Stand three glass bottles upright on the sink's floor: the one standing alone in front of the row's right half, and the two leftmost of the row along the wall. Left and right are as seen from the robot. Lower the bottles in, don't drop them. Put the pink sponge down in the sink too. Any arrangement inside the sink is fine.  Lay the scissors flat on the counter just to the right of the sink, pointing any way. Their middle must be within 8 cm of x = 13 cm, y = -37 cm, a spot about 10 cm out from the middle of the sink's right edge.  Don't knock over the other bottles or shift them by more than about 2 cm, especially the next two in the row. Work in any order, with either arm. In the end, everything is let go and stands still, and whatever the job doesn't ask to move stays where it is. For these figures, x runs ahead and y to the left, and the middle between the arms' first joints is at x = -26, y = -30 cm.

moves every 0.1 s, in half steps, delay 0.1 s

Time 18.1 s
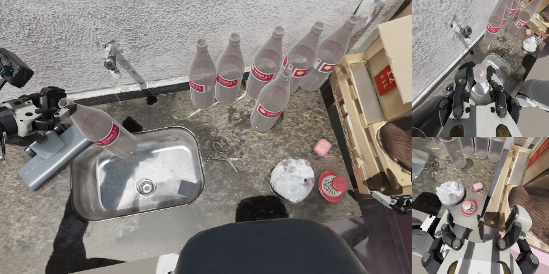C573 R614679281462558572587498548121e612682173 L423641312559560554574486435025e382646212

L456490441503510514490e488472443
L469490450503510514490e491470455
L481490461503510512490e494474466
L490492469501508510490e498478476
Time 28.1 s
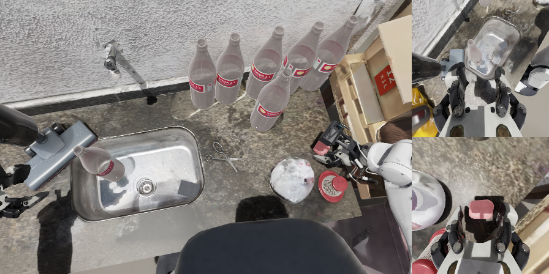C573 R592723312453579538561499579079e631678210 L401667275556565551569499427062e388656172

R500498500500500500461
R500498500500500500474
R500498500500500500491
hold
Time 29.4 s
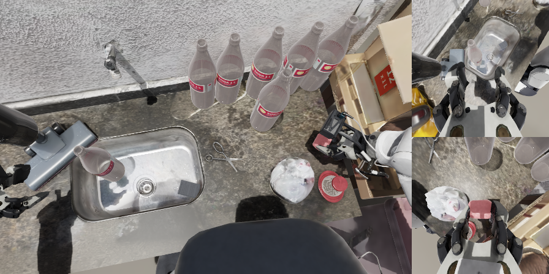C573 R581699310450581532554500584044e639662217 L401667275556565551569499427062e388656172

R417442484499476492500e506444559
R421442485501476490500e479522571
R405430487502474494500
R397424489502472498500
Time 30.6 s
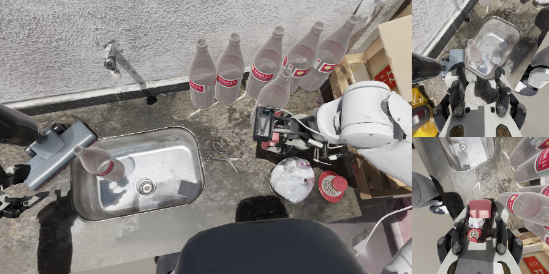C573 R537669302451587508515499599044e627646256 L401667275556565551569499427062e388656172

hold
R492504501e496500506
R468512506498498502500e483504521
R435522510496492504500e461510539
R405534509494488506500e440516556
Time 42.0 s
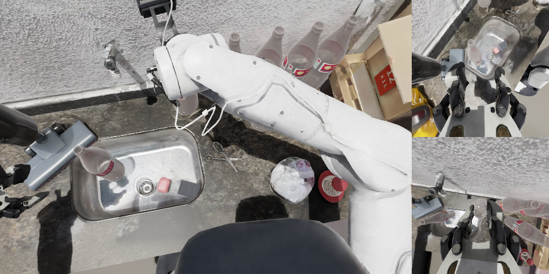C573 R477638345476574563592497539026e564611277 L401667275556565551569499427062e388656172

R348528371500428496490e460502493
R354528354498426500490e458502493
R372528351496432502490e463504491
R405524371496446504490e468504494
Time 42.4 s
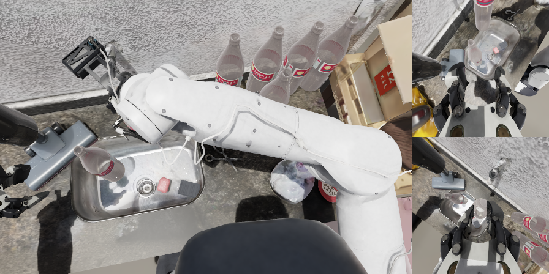C573 R447642318448574543561496579026e556611276 L401667275556565551569499427062e388656172

R444518416496468504490e480504497
R478512466498488500490e492502499
R496508496
R502506502
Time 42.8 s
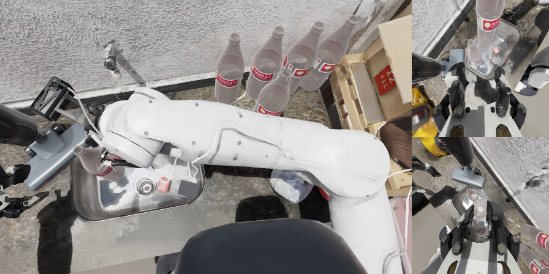C573 R437644304439574530543499590026e553611275 L401667275556565551569499427062e388656172

R502506500
R502506500
R502506500
R502506500
R500504500
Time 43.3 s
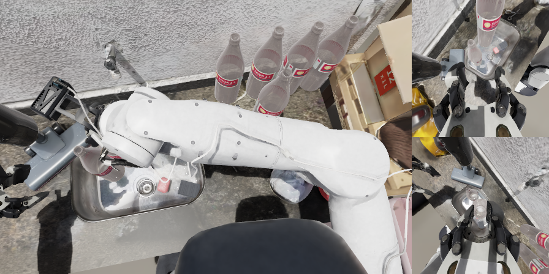C573 R437644304440574530543499590026e552611275 L401667275556565551569499427062e388656172

hold
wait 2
R500526506e502514506
R499588516500502500490e503548516
R499660518e506584526
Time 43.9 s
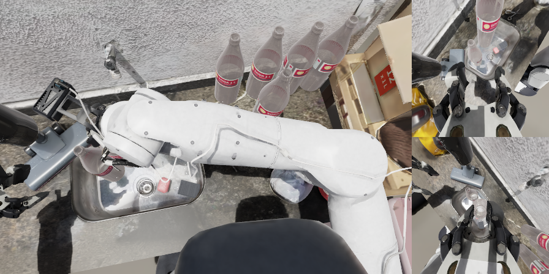C573 R436651306439573531544498590026e553617277 L401667275556565551569499427062e388656172

R504702502e508606527
R506692478e509604519
R504630470496496500490e505572508
R501554480e504532502
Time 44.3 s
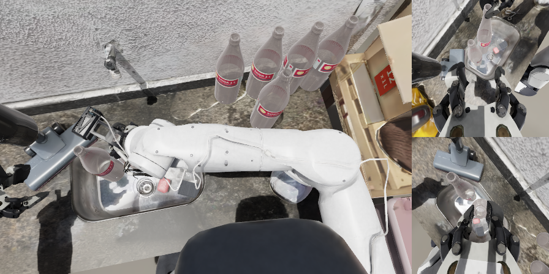C573 R437683306440574531544498590026e554631280 L401667275556565551569499427062e388656172

R498508496
R498494502
R498496500
R498496500
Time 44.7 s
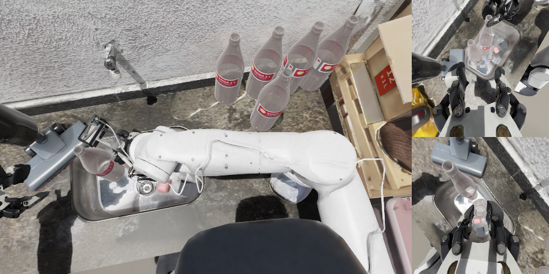C573 R437687304440574530543499590026e554634281 L401667275556565551569499427062e388656172

R496496498
R496496498
R498496498
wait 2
R500502500
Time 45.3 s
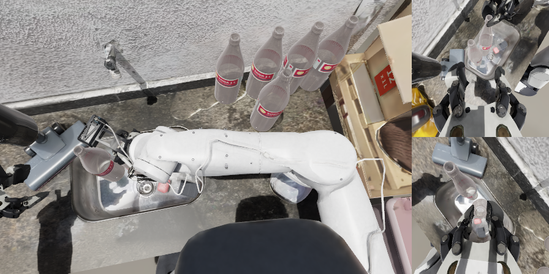C573 R437687304439574530543499590026e554634281 L401667275556565551569499427062e388656172

R500504502
R500504500500500498538
R500504500500500498538
R504504498500500498532
R508506497498500498513
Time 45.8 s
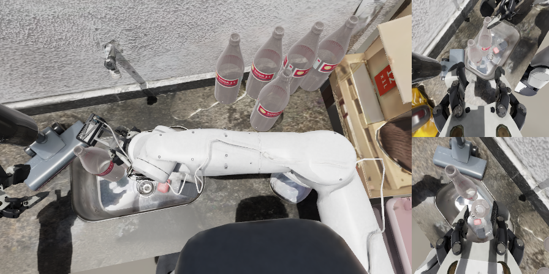C573 R436686304439573530543499590056e555634281 L401667275556565551569499427062e388656172

R525486488
R539466483
R535432484
R525408490
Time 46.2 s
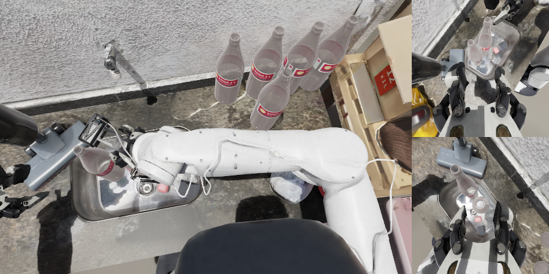C573 R441679302439573530543499590063e558631281 L401667275556565551569499427062e388656172

R512390497
R508390501
R504438500
R502486498
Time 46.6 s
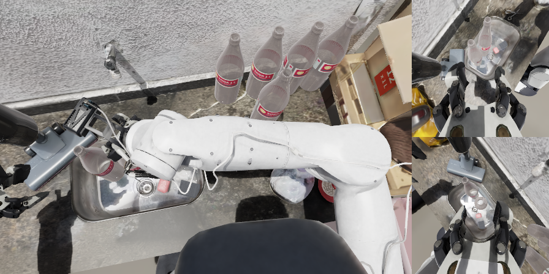C573 R442657302438573530543499590063e560621280 L401667275556565551569499427062e388656172

R504516496
R504516496
R504516496
R506516496
R504512498
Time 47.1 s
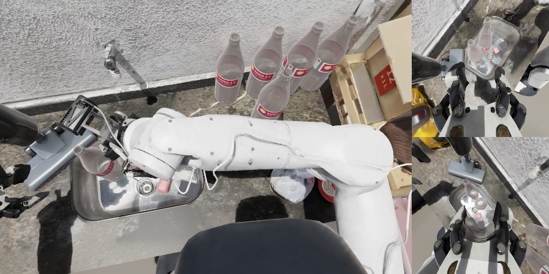C573 R442656302439573530543499590063e560619280 L401667275556565551569499427062e388656172

R502508498
R502504498
hold
hold
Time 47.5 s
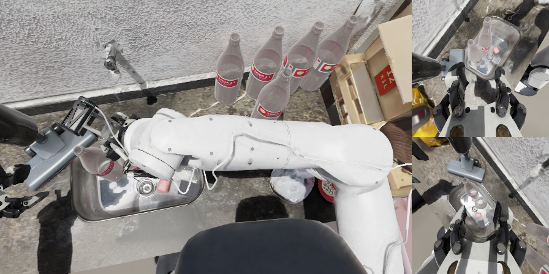C573 R443657301439574530543499590063e561618280 L401667275556565551569499427062e388656172

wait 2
R511498511502502498500e506494500
R540494535504510496500e526482500
R582482568509520493500e554466498
R624468595513530491500e583452492
R659456605513538491500e606444481
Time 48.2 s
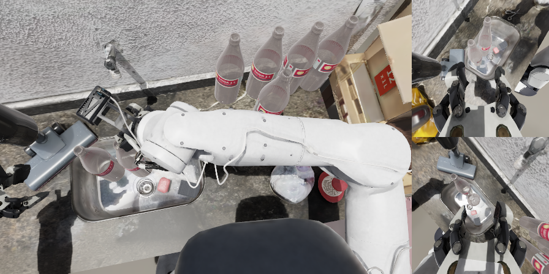C573 R454656310446575538551494586063e568615279 L401667275556565551569499427062e388656172

R689446603513542493500e623440466
R710440589510546495500e634444451
R722440569508550499500e637452435
R715444545504548504500e632466423
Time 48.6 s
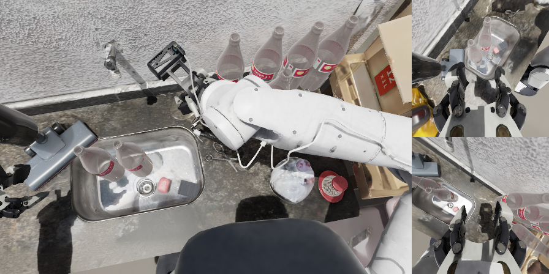C573 R493647329464575556574487565063e592605272 L401667275556565551569499427062e388656172

R701452520501544508500e624482416
R680462500499542510500e610496415
R649474484497536512500e592508422
R616484478497528514500e575516433
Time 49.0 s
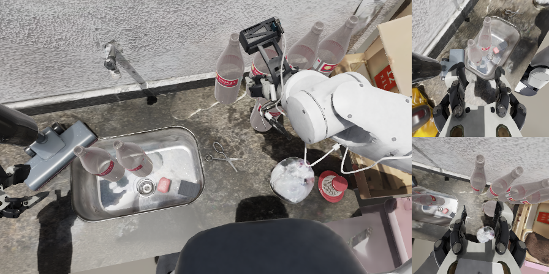C573 R532640332479574564592492539063e615602256 L401667275556565551569499427062e388656172

R582490478497518512500e554518448
R547494485497510508500e530512468
R518494495500506504500e511504487
R506496500
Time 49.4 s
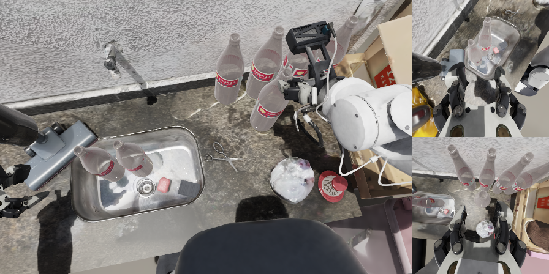C573 R547639328482574564596499529063e625604247 L401667275556565551569499427062e388656172

R502496500
R502496500
R502496500
R502496502
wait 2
R496520524e493504514
R485566565e479514541
R483590569e475520548
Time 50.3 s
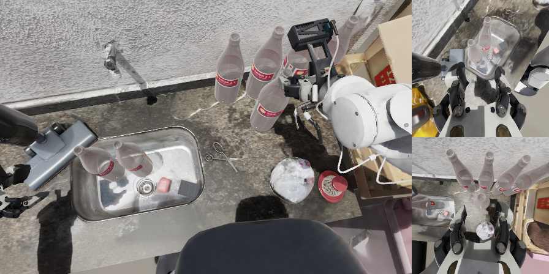C573 R546640332482573566596499528063e625605248 L401667275556565551569499427062e388656172

R492562534e484514529
R495520508
R496502500
R496500500
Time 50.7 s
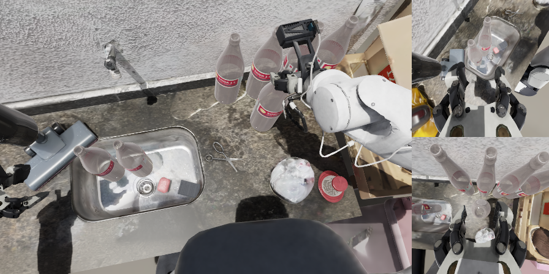C573 R545650339482574565596499527063e622607253 L401667275556565551569499427062e388656172

R496500500
R496500500
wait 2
R498500500500498500460
R500498500500500500460
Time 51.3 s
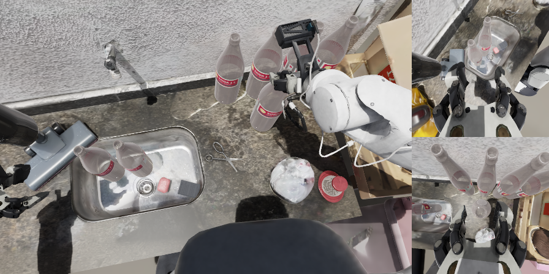C573 R545650339482574565596499528057e622607253 L401667275556565551569499427062e388656172

R502498500500500500460
R500500500500500498468
R500500500500500500474
R500500500500500500474
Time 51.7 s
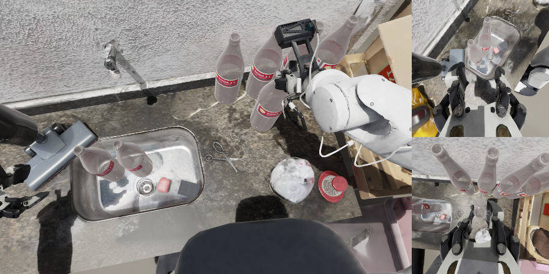C573 R545650339482574565596499528026e621607254 L401667275556565551569499427062e388656172

R477470490500500500474
R451442481
R425422477
R421416481508500501490
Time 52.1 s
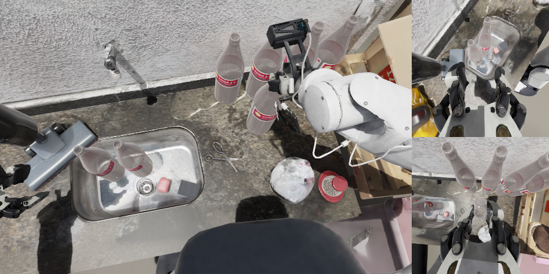C573 R539646335483576562596499528026e618603255 L401667275556565551569499427062e388656172

R451448489506500500490e464460500
R480472499506498502490e488480493
R503484508
R500486506
